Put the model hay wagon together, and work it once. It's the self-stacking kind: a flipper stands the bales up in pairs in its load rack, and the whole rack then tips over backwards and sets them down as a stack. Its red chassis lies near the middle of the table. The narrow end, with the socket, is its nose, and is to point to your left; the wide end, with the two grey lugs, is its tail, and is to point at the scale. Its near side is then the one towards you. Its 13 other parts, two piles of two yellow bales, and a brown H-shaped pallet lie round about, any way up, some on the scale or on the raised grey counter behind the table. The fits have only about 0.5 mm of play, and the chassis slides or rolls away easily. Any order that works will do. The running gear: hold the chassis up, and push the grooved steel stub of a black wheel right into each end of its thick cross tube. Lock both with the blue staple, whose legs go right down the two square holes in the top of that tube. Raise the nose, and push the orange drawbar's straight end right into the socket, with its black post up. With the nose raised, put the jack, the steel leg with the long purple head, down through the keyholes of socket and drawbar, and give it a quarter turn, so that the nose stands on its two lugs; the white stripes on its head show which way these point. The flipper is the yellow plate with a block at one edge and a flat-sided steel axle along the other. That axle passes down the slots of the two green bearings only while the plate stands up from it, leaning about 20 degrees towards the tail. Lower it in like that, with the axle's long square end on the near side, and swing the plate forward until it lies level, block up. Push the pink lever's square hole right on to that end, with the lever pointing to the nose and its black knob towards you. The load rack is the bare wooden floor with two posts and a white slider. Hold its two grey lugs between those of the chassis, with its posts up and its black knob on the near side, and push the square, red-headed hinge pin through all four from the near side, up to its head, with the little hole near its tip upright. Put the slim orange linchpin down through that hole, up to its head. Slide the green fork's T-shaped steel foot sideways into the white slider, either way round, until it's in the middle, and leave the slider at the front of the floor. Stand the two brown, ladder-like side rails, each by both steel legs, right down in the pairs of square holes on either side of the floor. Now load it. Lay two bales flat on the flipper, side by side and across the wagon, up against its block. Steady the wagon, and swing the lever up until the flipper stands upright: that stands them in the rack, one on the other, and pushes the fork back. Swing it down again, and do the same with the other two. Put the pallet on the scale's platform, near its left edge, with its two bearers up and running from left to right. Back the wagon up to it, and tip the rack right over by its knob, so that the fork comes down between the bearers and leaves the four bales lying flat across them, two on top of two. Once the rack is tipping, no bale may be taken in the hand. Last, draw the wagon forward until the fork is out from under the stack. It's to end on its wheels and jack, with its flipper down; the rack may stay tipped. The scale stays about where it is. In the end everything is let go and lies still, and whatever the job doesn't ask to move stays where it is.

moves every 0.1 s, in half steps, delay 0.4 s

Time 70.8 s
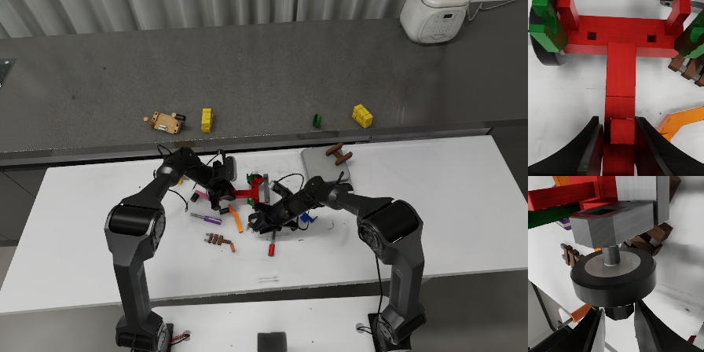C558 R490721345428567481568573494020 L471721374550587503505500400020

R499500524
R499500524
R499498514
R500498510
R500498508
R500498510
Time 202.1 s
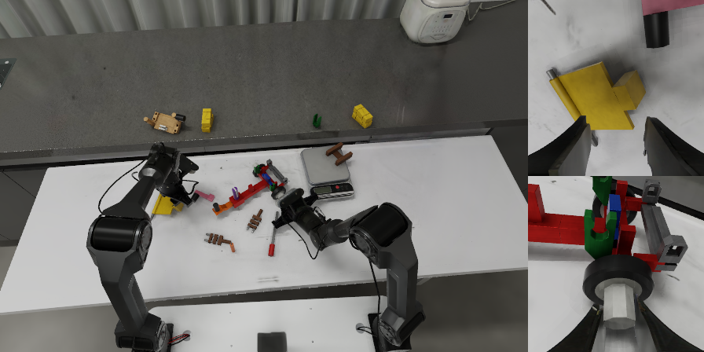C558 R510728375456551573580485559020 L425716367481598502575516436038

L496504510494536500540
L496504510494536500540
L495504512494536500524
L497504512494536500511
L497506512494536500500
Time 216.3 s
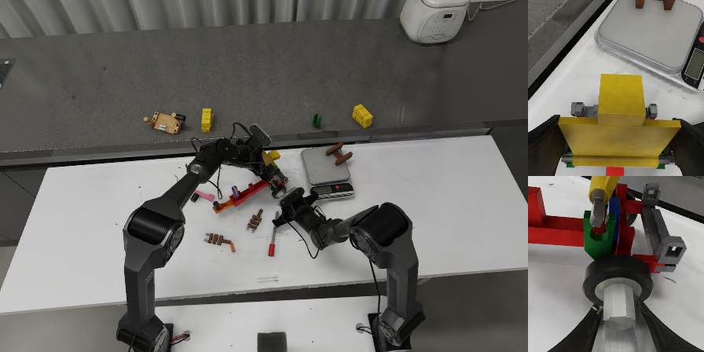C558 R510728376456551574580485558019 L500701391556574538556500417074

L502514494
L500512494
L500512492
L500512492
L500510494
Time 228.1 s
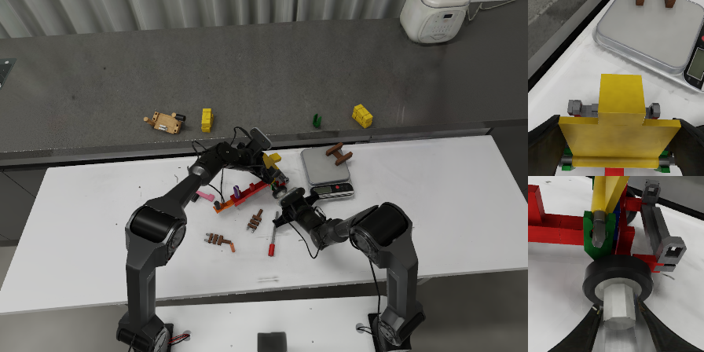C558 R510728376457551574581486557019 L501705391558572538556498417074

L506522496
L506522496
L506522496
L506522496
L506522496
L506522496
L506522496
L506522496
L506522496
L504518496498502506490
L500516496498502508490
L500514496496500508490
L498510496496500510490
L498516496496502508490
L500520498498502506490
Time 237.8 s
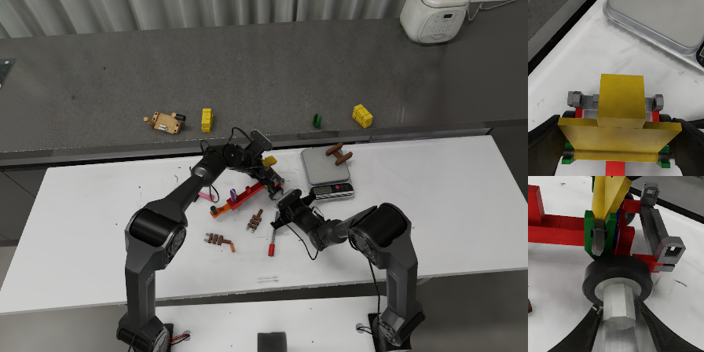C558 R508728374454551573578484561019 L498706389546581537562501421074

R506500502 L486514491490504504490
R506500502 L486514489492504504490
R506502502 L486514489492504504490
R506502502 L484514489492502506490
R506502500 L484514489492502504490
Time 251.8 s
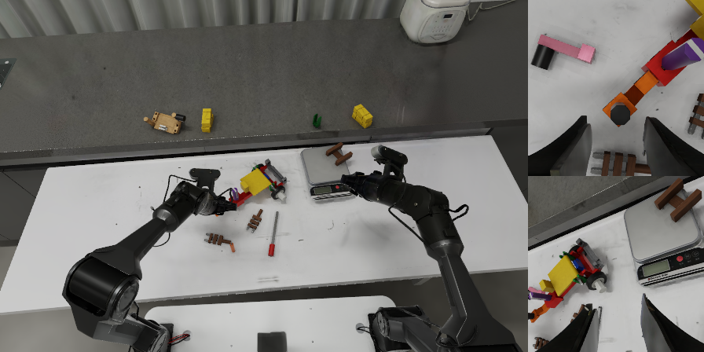C558 R550673357460569561588548503029 L459709357505593537599500487037

L502518508
L502514506
L500512506
L500512506
L500514506
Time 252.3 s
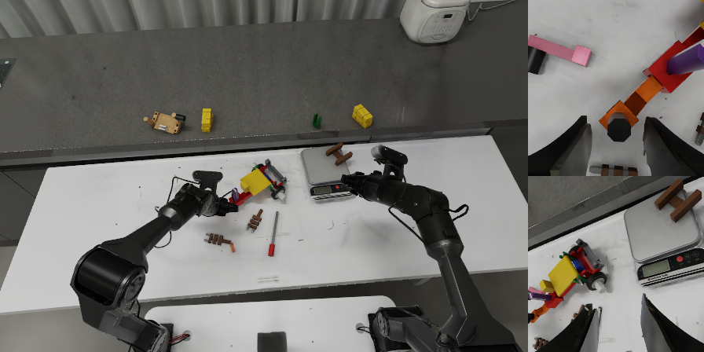C558 R550673357460569561588548503029 L460715359505593537599500486037

L500508504
L500504504
hold
hold
L500496502502498498463
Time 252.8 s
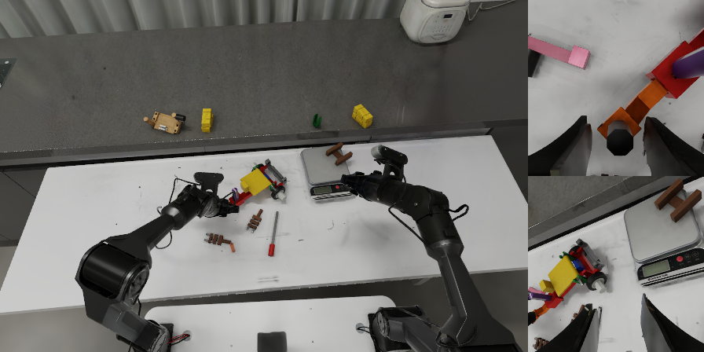C558 R550673357460569561588548503029 L460718360505593537599500486037

L500496502502498498463
L500496500500498500479
L500496500500500500485
L500496500500500500485
L500496500500500500485
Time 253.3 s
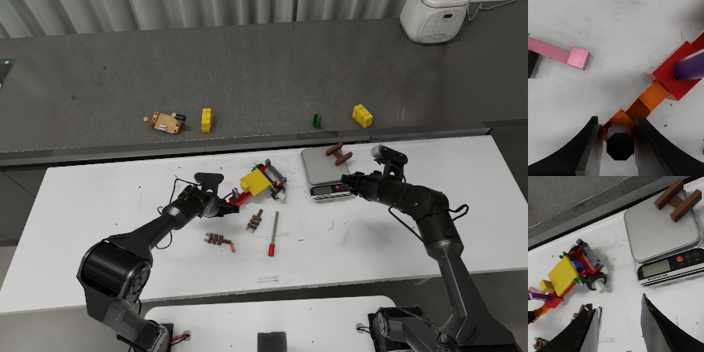C558 R550673357460569561588548503029 L460719360505593538599500487019

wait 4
L496494506498504502490
L493490512496510506490
L489490525498516504490
L486492535500522502490
L484494543502526500490
L484494545502528500490
L484494547502530500490
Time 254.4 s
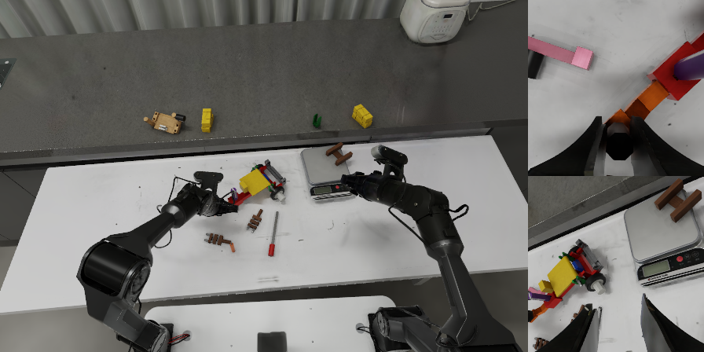C558 R550673357460569561588548503029 L459718361504594535599502484016

L486496549502532498490
L488496551502532498490
L490496552502532498490
L494496548502530498490
L496496544502528498490
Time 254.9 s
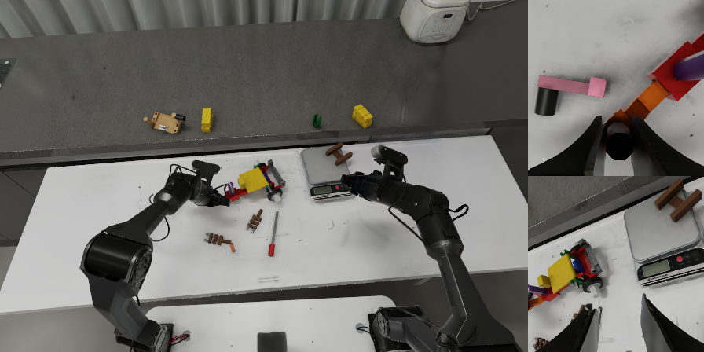C558 R550673357460569561588548503029 L454717370510594533594503465016

L498494536502522498490
L501494528502518498490
L501496522502516498490
L503496522502514496490
L503496520502514496490
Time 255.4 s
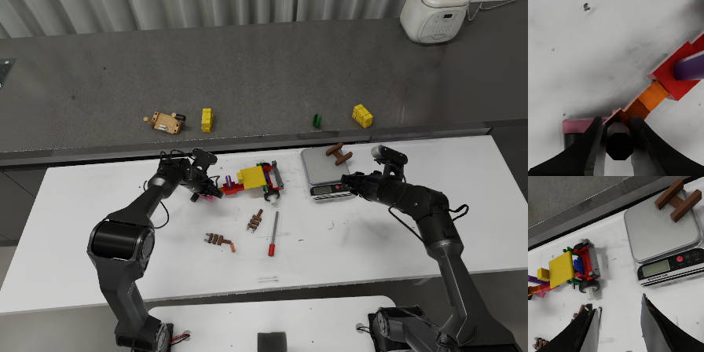C558 R550673357460569561588548503029 L452718379516594531585502447016

L505494514502510498490
L506494506502506498490
L506494504
L506494502
L506496502502502496490
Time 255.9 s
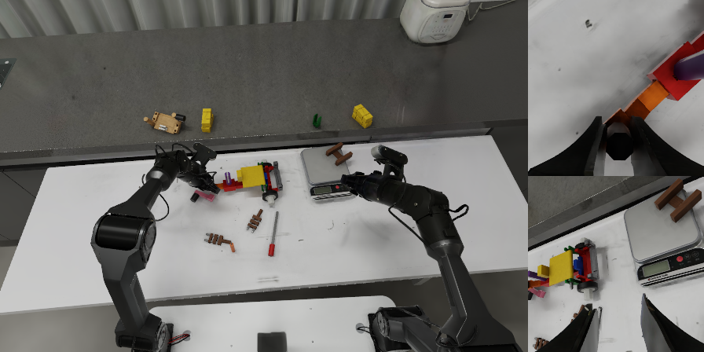C558 R550673357460569561588548503029 L451718383519594529580502440016

L506500502502502494490
L504502502502502492490
L504504502502500492490
L504504500502498494490
L506502500502498494490
L506502500
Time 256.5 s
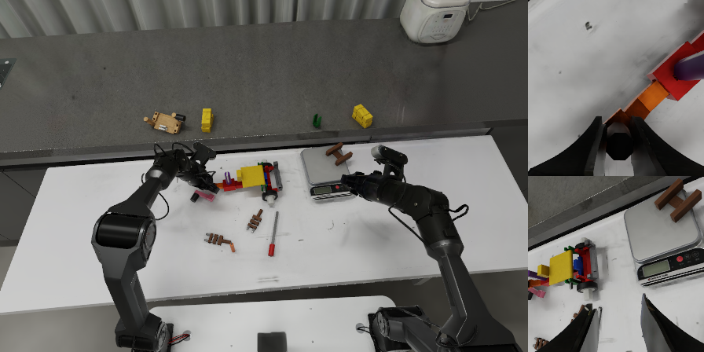C558 R550673357460569561588548503029 L451718383521593529579502439016

L506502500
L506502498
L506502498
L504502498
hold
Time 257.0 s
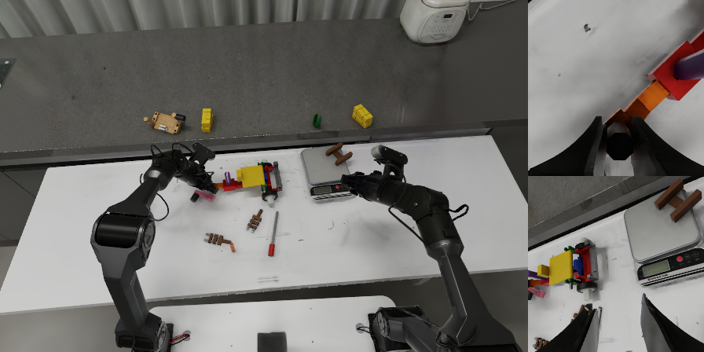C558 R550673357460569561588548503029 L450718383522593530579501438016

hold
hold
hold
hold
L502500502500498500514
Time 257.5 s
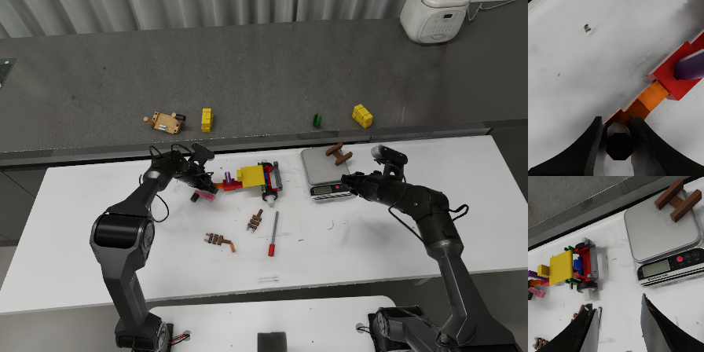C558 R550673357460569561588548503029 L451719383523592530579500439016

L502500500500500500509
L502500500498500500506
hold
hold
hold
hold
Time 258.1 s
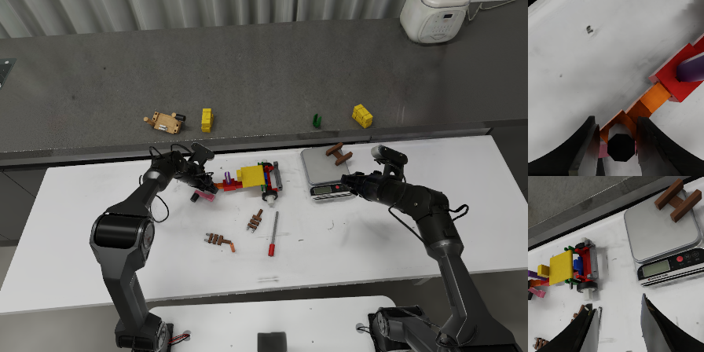C558 R550673357460569561588548503029 L450719384523592531580501440025

hold
hold
hold
hold
hold
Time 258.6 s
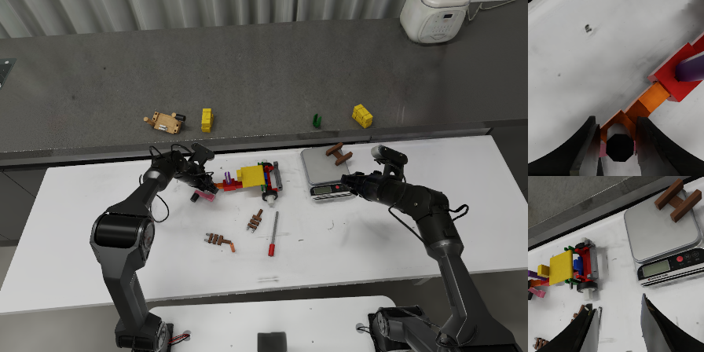C558 R550673357460569561588548503029 L451719383523592530580500440025

hold
L494482496
L490464492
L485446485
L481430485
L475428477502494502500
L467434468498490502500
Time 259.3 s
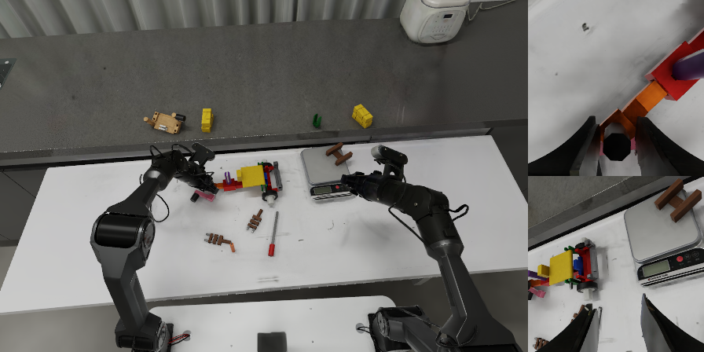C558 R550673357460569561588548503029 L451719383523593529579499439025

L468478464496480504500
L472516467496476504500
L477538471496476504500
L483542485502478504540
L490534500510482502540
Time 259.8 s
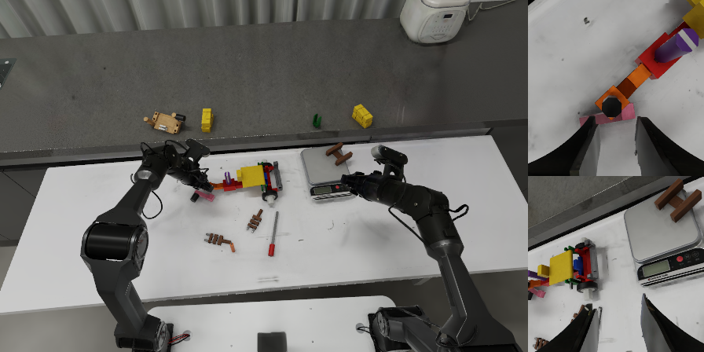C558 R550673357460569561588548503029 L448707377521594528581499442025

L496528506512484503540
L496518506512490503529
L496514506508494502515
L496512508506498502500
L498514508506498502500
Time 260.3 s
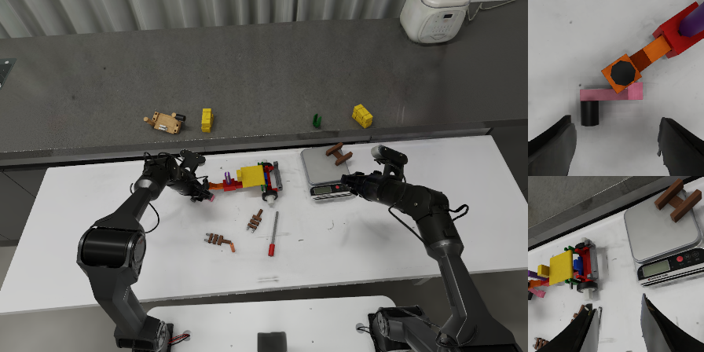C558 R550673357460569561588548503029 L445715373516595528588500453065

L498518506
L498524506
L496526504
L496520504
L496514502
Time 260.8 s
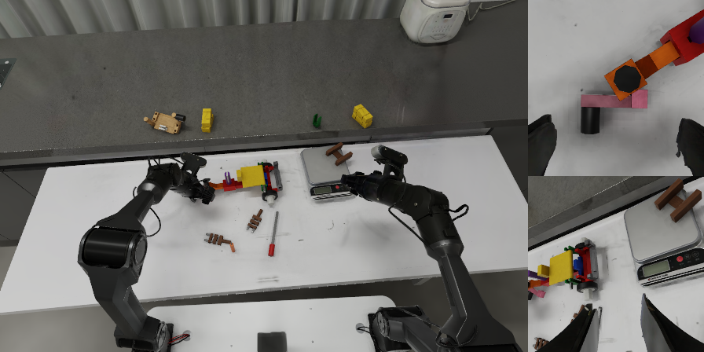C558 R550673357460569561588548503029 L445717374514593533590502457087

L496510502
L496508502
L496508500
L496508500
L496508500
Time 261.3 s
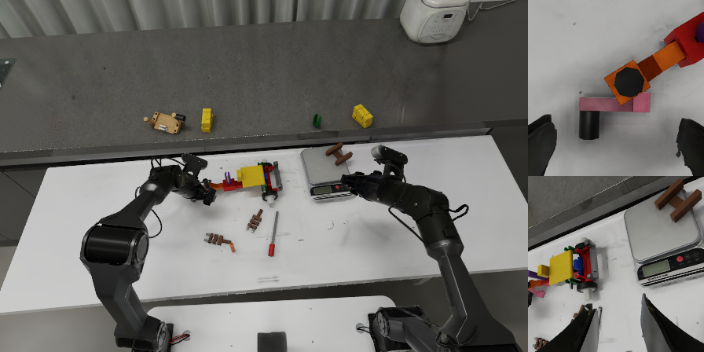C558 R550673357460569561588548503029 L445720375514593533590502457087

L496506500
L498502500
L498500500
hold
hold
L500514506502500500500
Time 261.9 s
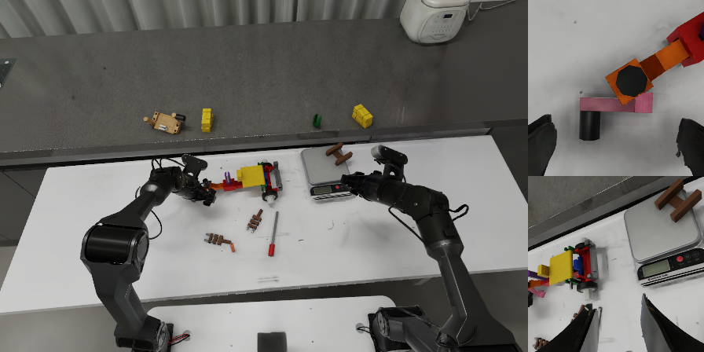C558 R550673357460569561588548503029 L445721375513593534590503457087

L500526510
L502532510504502500500
L504528508
L504522508
L506516508
L506512506
L506512504
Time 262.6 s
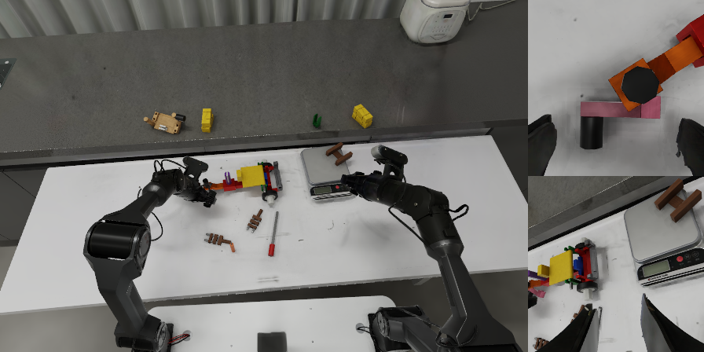C558 R550673357460569561588548503029 L445726376513593535590504456087

L506512504
L506514504
L506510504
L506504502
L506498500
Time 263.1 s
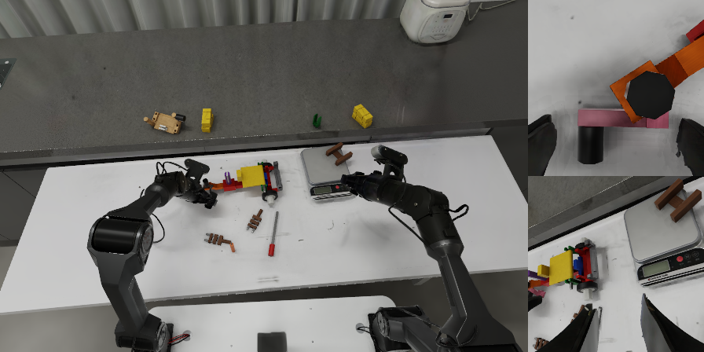C558 R550673357460569561588548503029 L445729377513593535590504456087

L506496500
L506496500
L506496500
L504496500
L502496502500500498460
L502498502500500498460
L500498500500500500460
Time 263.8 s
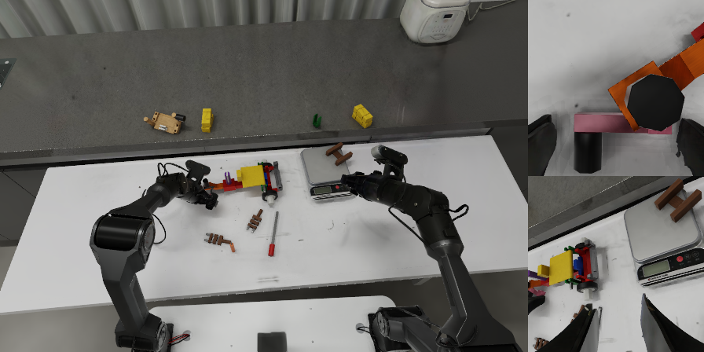C558 R550673357460569561588548503029 L445731377513593535590504456087

L498498500500500500460
L498498500500498500460
L498498502500500500460
hold
hold
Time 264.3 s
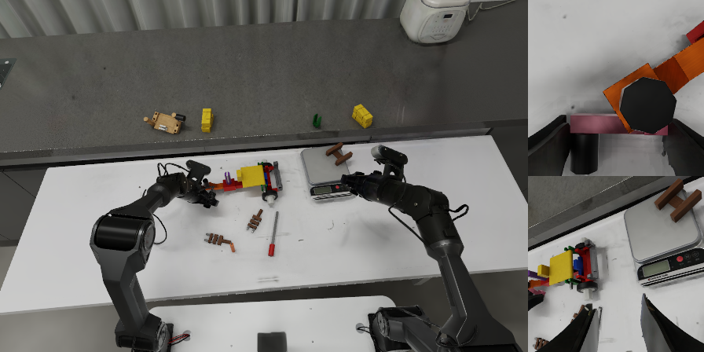C558 R550673357460569561588548503029 L446731377514593535590503456065

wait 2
L500488494
L501478488498498500490
L503474472494498500490
L506474456492498502490
L513472447490498504490
L519468443490498506490
L524464451490492508490
L528462459492488510490
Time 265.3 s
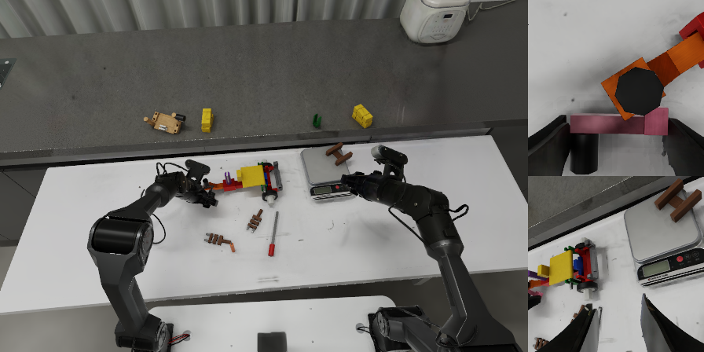C558 R550673357460569561588548503029 L446727374513593533590502457065

L533464472494482510490
L537462482498478508490
L542464492500476506490
L544468494502474506490
L550474496504472504490
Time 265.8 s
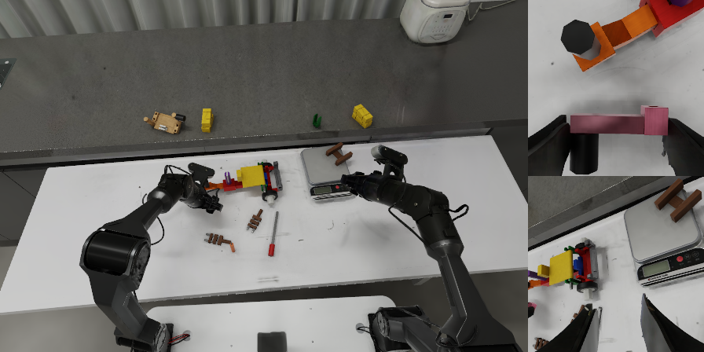C558 R550673357460569561588548503029 L450721366508596528592504461065

L552476496504470502490
L558482497504468500490
L560488495504468500490
L566496493504468500490
L568502493506468498490
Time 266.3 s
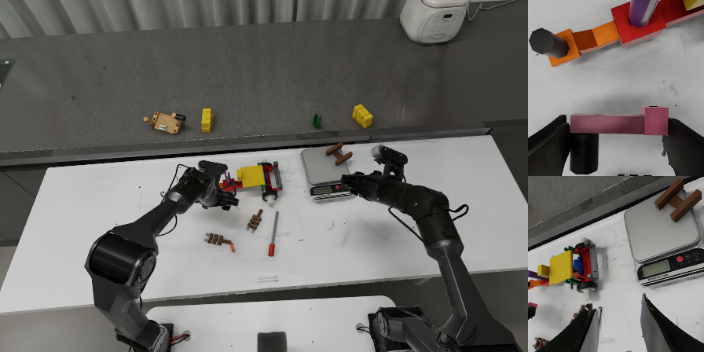C558 R550673357460569561588548503029 L462713364500595530598506480065

L570506493506470498490
L566508495506474498490
L546508498506482500490
L536512502506488502490
L528512505506490502490
